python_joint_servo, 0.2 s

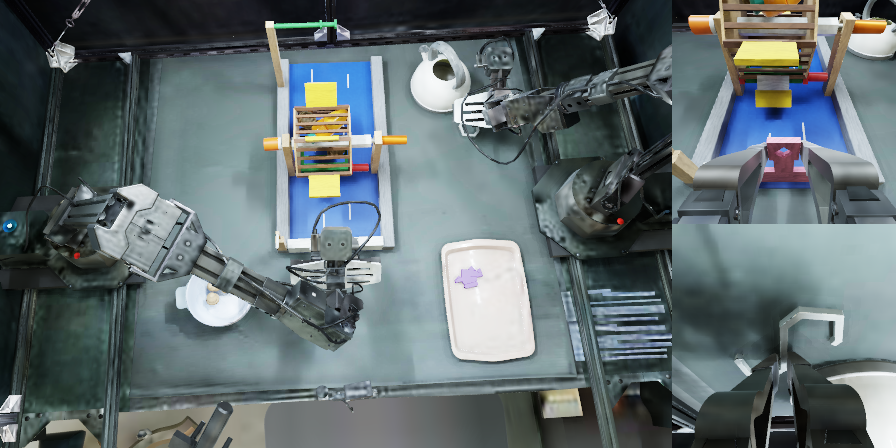R joints -35 -2 59 -62 28 111, 225 -291 13, 51 0 -86, 2 100 1, 4. L joints -27 40 -10 52 94 -130, -41 22 76, 87 -3 -49, -3 -100 1, 27. Camera -316 27 970, 32 -1 -95, -6 -100 -1
right.servo_j([-0.619, -0.042, 1.026, -1.079, 0.495, 1.941])
right.gripper.move(0.004)
left.servo_j([-0.471, 0.694, -0.180, 0.910, 1.636, -2.264])
left.gripper.move(0.027)

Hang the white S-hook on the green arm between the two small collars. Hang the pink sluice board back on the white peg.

right.servo_j([-0.627, -0.040, 1.018, -1.052, 0.487, 1.903])
right.gripper.move(0.000)
left.gripper.move(0.016)
